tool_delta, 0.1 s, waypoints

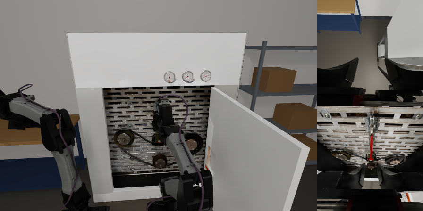R 12 424 861, -11 17 98, 99 -1 11, 38. L -624 407 808, -9 54 84, 99 0 11, 87. Camera 871, 0 35 94, 100 0 0

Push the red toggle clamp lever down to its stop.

done
